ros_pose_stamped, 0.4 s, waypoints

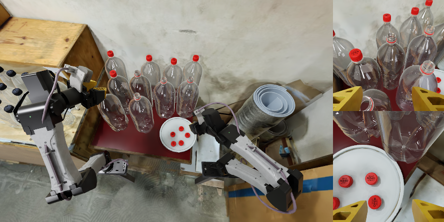R 210 -161 150, 56 35 -75, 53 -85 0, 43. L 220 259 431, 75 -50 -44, -55 -84 1, 50. Camera -145 -4 913, 49 0 -87, 2 -100 1
right_pose: {position: {x: 0.2105, y: -0.1611, z: 0.1502}, orientation: {x: -0.899, y: -0.260, z: -0.338, w: 0.098}}
right_gripper: {position: 0.0433}
left_pose: {position: {x: 0.2201, y: 0.2590, z: 0.4315}, orientation: {x: 0.814, y: -0.239, z: 0.506, w: 0.157}}
left_gripper: {position: 0.0497}

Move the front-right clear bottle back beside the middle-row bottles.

finished: true
